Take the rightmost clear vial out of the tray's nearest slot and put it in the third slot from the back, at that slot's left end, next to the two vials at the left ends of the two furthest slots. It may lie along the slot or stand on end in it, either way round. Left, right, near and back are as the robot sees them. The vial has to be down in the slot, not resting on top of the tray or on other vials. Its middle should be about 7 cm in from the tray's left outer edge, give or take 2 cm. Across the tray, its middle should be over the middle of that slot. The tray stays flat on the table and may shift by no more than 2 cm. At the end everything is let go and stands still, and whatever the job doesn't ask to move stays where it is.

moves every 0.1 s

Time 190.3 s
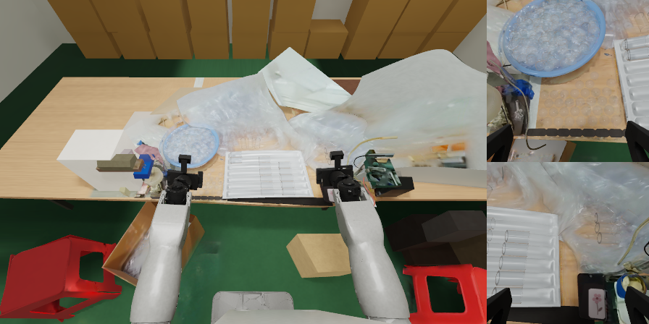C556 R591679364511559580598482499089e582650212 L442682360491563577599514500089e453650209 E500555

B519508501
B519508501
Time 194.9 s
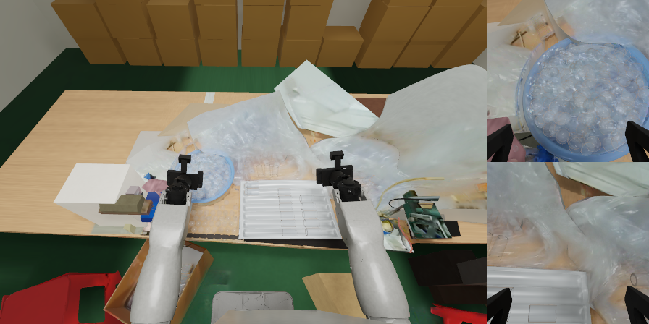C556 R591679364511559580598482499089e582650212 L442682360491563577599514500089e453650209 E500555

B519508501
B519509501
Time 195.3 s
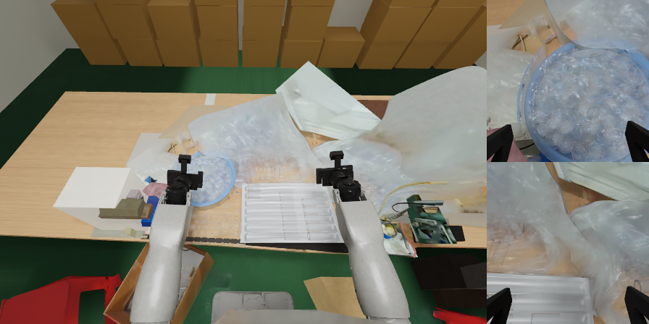C556 R591679364511559580598482499089e582650212 L442682360491563577599514500089e453650209 E500555

B519509501
B519508501
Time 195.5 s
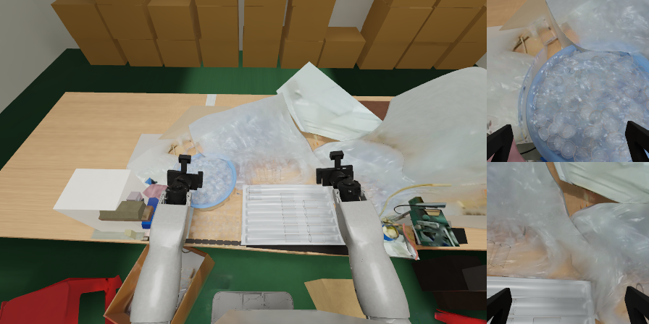C556 R591679364511559580598482499089e582650212 L442682360491563577599514500089e453650209 E500555

B519508501
B519508501
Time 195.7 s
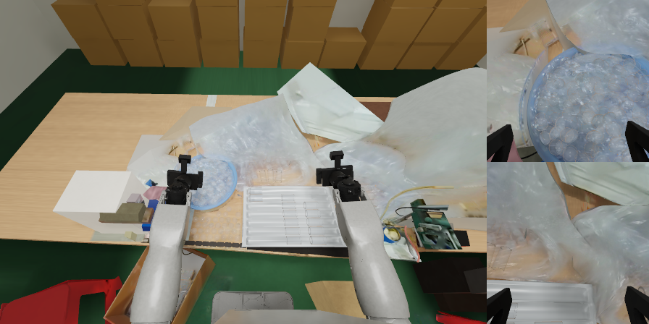C556 R591679364511559580598482499089e582650212 L442682360491563577599514500089e453650209 E500555

B519508501
B519509500
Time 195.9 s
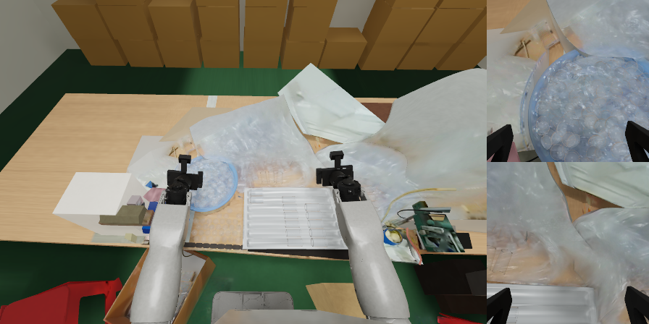C556 R591679364511559580598482499089e582650212 L442682360491563577599514500089e453650209 E500555

B519509501
B519509501
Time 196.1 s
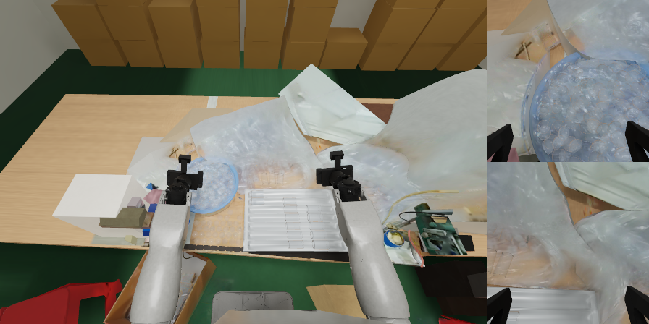C556 R591679364511559580598482499089e582650212 L442682360491563577599514500089e453650209 E500555

B519509501
B514507500
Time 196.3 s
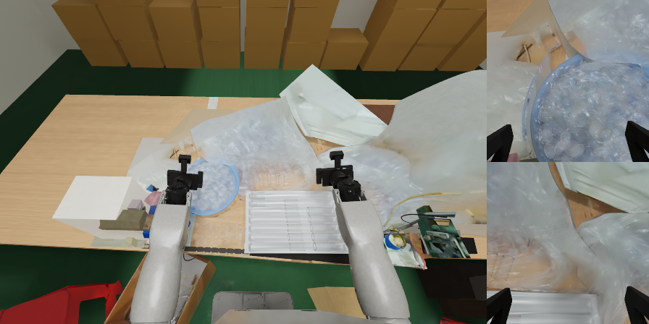C556 R591679364511559580598482499089e582650212 L442682360491563577599514500089e453650209 E500555

B510505500
B505503500
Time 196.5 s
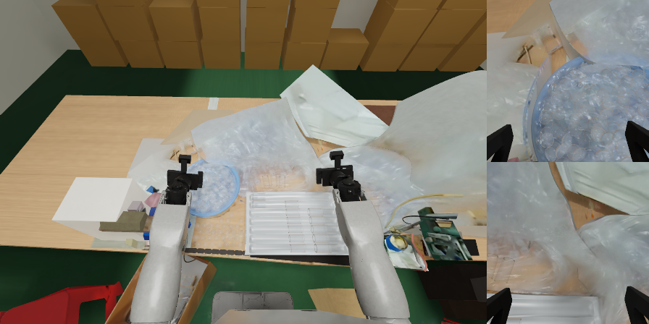C556 R591679364511559580598482499089e582650212 L442682360491563577599514500089e453650209 E500555

hold
hold
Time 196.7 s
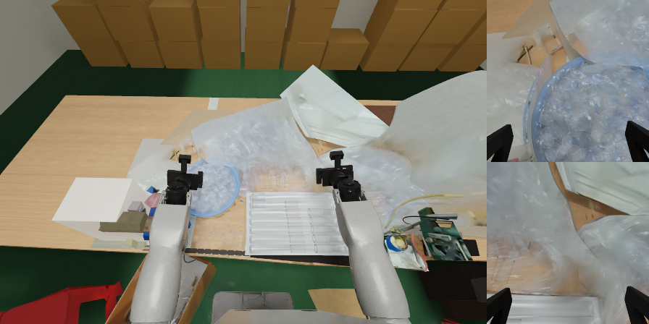C556 R591679364511559580598482499089e582650212 L442682360491563577599514500089e453650209 E500555

hold
R501510490498500501500
R501519479496500502500
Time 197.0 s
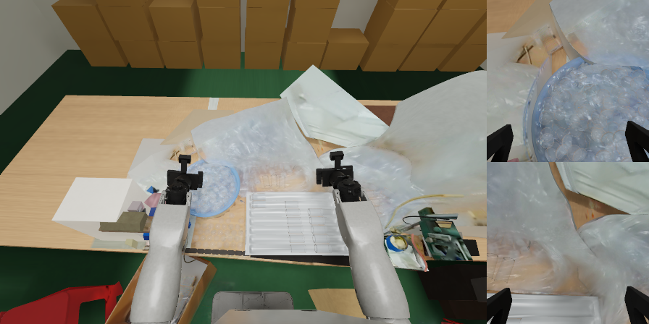C556 R592680363511560579598482499089e582650211 L442682360491563577599514500089e453650209 E500555

R502528470494500502500
R502531467493501502500
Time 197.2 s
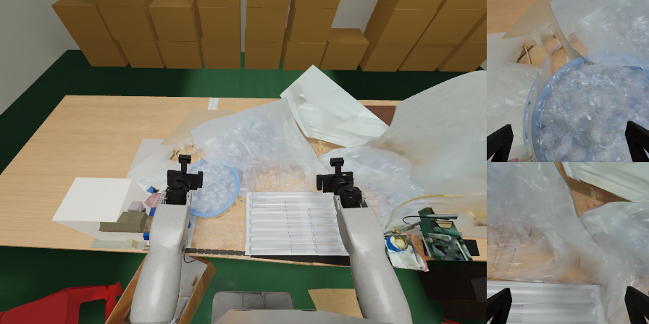C556 R592686357511563577599483500089e582650207 L442682360491563577599514500089e453650209 E500555

R501530468494501502500
R501518481497500501500
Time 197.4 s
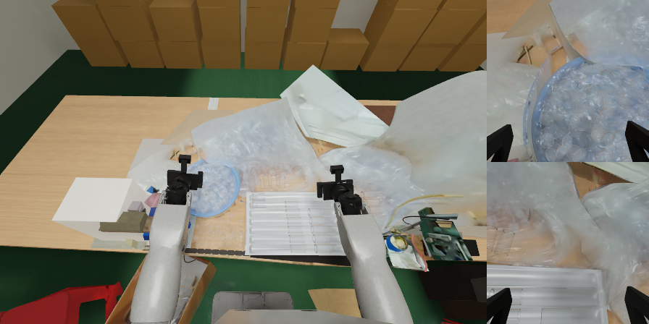C556 R593691352511566574599484500089e582650203 L442682360491563577599514500089e453650209 E500555

R500518480496500502500
R500521477495500502500
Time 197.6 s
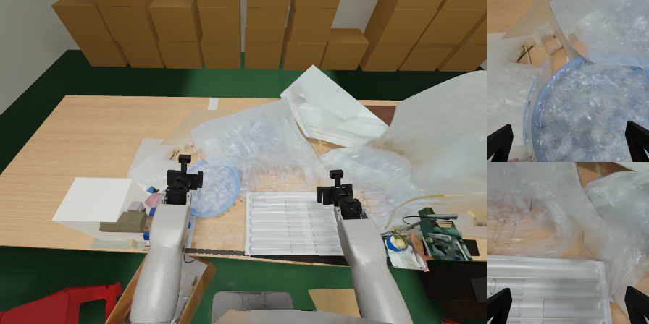C556 R593694348510568573599485500089e582650200 L442682360491563577599514500089e453650209 E500555

R502525472495500502500
R501520478496500502500
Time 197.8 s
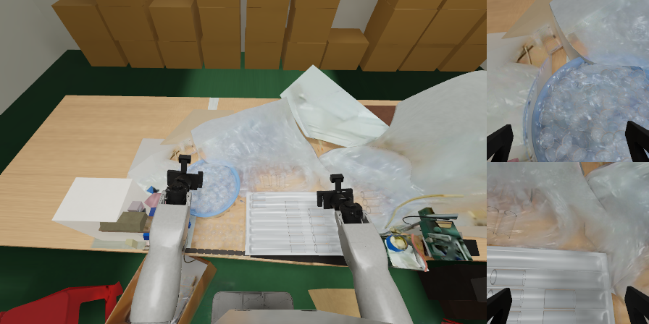C556 R593698344509570571599486501089e582649197 L442682360491563577599514500089e453650209 E500555

R501521477495501502500
R502523476495501502500
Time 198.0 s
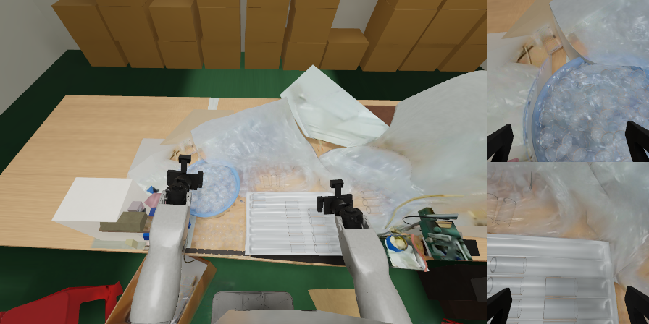C556 R594702340509572569599487500089e582649194 L442682360491563577599514500089e453650209 E500555

R501526472495500503500
R500520478496500502500
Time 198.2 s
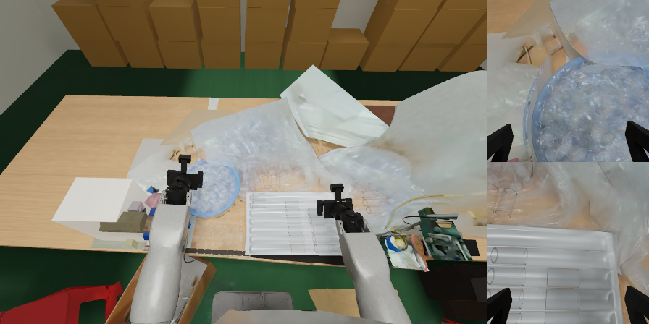C556 R594706335508574567599489501089e582649192 L442682360491563577599514500089e453650209 E500555

R501522476495500501500
R502523475495501502500
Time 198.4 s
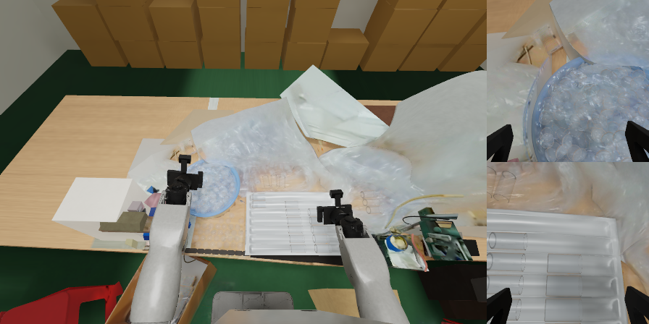C556 R594710331508576565599489501089e582648189 L442682360491563577599514500089e453650209 E500555

R502526472494501502500
R502519479496500501500
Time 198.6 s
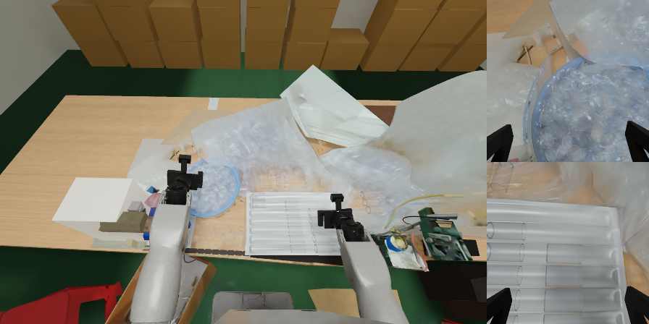C556 R595714327507578562600490501089e582648187 L442682360491563577599514500089e453650209 E500555

R500521477496500502500
R500523475496500502500
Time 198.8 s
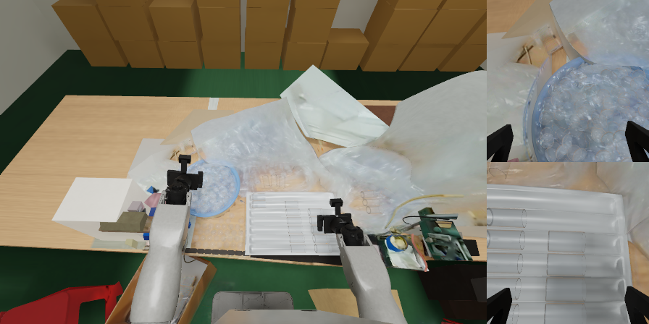C556 R594717323506579560600491501089e582647185 L442682360491563577599514500089e453650209 E500555

R501527471494501502500
R501521477495501502500
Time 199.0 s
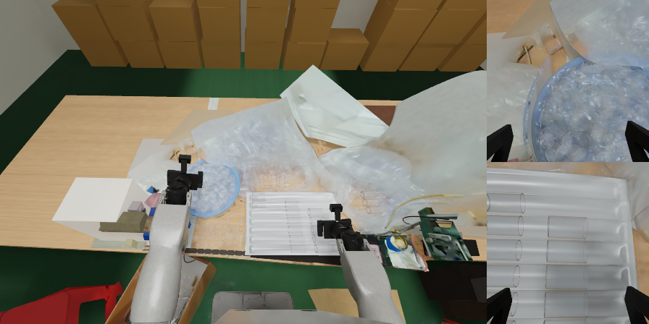C556 R595722318506582557600492501089e582647183 L442682360491563577599514500089e453650209 E500555

R501519478496500502500
R501522476496500502500
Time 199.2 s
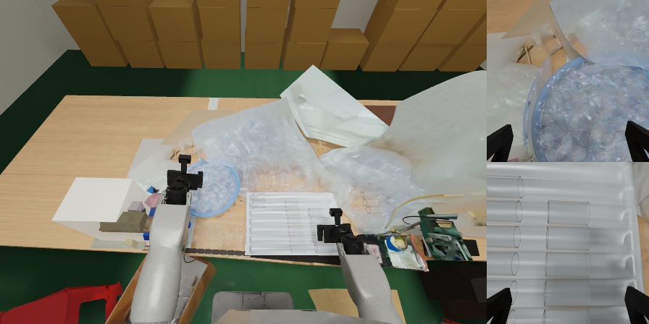C556 R595726315505583556600494501089e582646181 L442682360491563577599514500089e453650209 E500555

R502526471495500503500
R502520477495501502500
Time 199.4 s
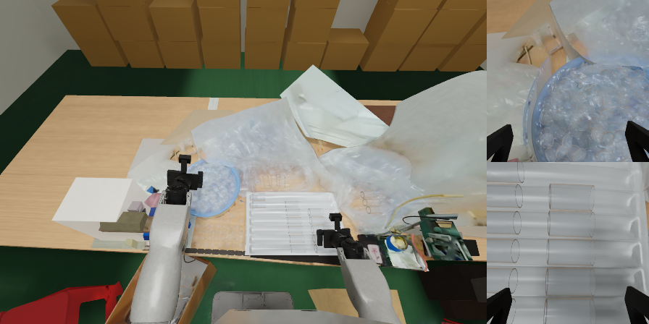C556 R595730309503585553600495501089e582646180 L442682360491563577599514500089e453650209 E500555

R502519477495501501500
R501521477496501501500
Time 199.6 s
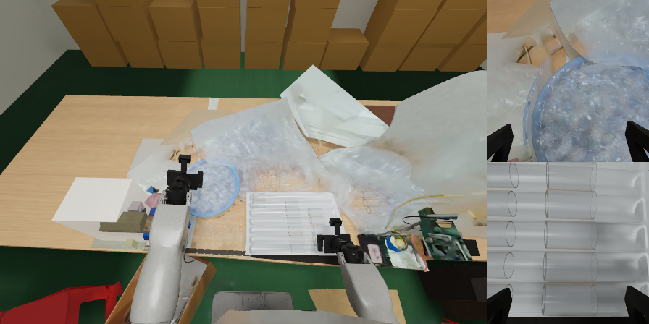C556 R595734306503586550600496501089e582645178 L442682360491563577599514500089e453650209 E500555

R501521477496500502500
R502518480496500502500
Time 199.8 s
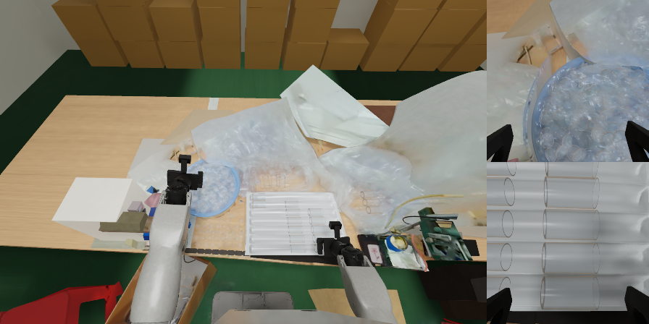C556 R595737302502588548600497501089e582645177 L442682360491563577599514500089e453650209 E500555

R502515482496500501500
R502511487
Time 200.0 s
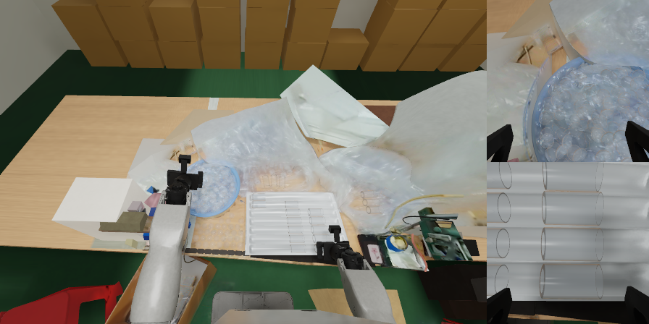C556 R595740299502589546600498501089e582645176 L442682360491563577599514500089e453650209 E500555

R501510489498500501500
R501509489
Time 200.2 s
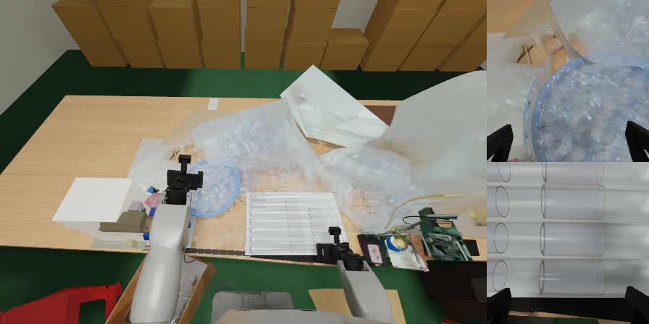C556 R595742297501589546600498501089e582644176 L442682360491563577599514500089e453650209 E500555

R501507490498501501500
R501506492
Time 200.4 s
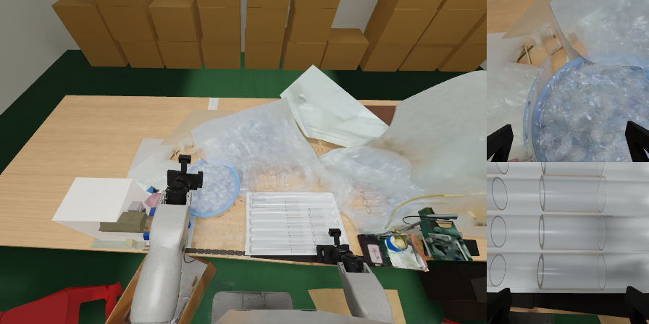C556 R595743296501589545600498500089e582644175 L442682360491563577599514500089e453650209 E500555

R501506493e505499498
R501506493499500501500e506498498
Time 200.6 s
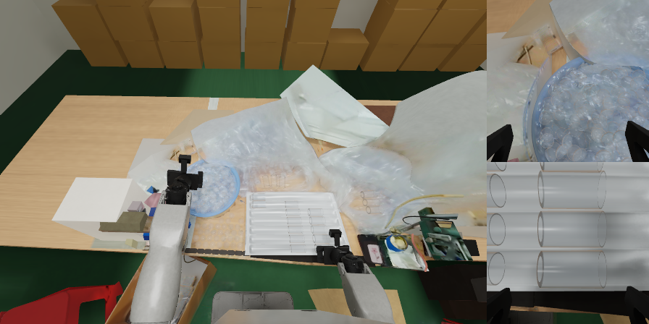C556 R595744295501590544600500500089e583644175 L442682360491563577599514500089e453650209 E500555

R503506492
R502504494
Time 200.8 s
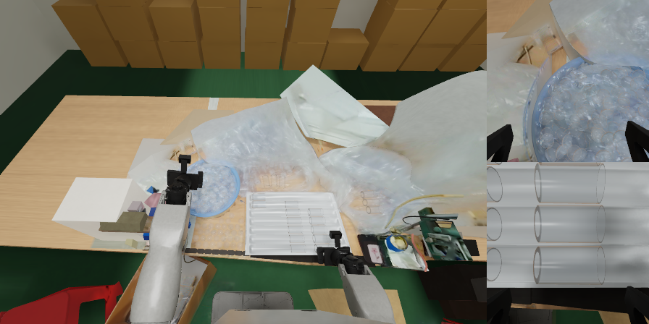C556 R596745294501590544600499500089e584644175 L442682360491563577599514500089e453650209 E500555

R501502496
R501501498
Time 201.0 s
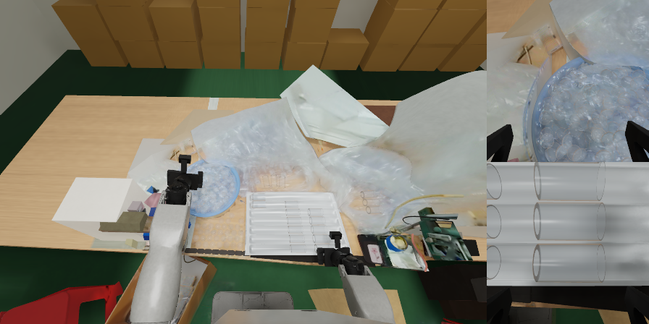C556 R596745294501590544600499500089e584644175 L442682360491563577599514500089e453650209 E500555

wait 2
R500503500
R500506501499500500500
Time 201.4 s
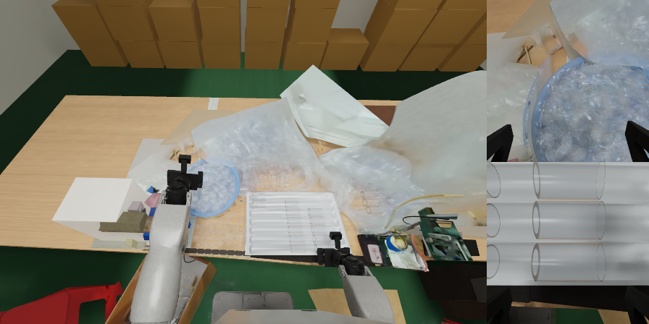C556 R596746293501590543600499500089e584644175 L442682360491563577599514500089e453650209 E500555

R500506502
R500505505
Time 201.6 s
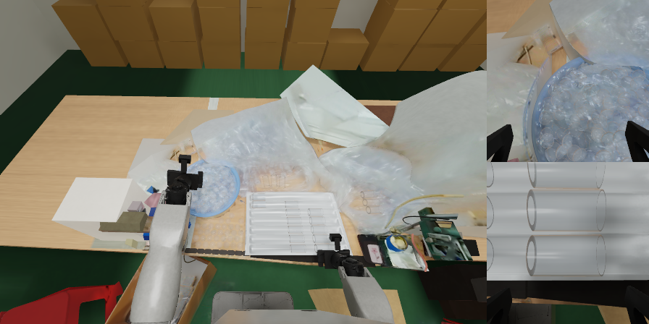C556 R597748292501591542600499499089e584644175 L442682360491563577599514500089e453650209 E500555

R498504508
R498502508
